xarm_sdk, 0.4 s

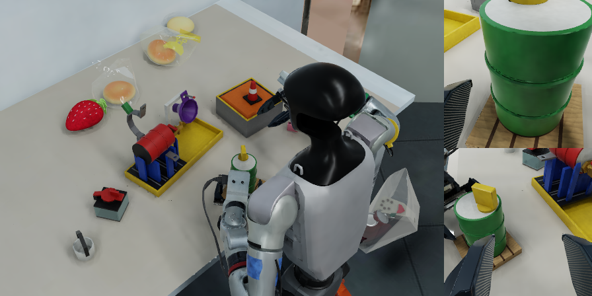R 257 -110 156, 18 94 -30, 98 -19 -2, 46. L 203 22 63, 60 -78 -20, -79 -61 1, 82. Camera -424 649 1089, 52 -47 -72, -67 -74 0
right.set_servo_cartesian([257.4, -109.6, 155.9, -176.9, -72.6, 76.0])
right.set_gripper_position(474)
left.set_servo_cartesian([202.9, 21.5, 63.2, 176.5, -78.6, -48.8])
left.set_gripper_position(844)

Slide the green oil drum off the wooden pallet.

right.set_servo_cartesian([257.3, -109.5, 155.7, -176.8, -72.6, 75.8])
right.set_gripper_position(477)
left.set_servo_cartesian([210.6, 7.6, 53.8, 177.3, -77.2, -47.8])
left.set_gripper_position(849)
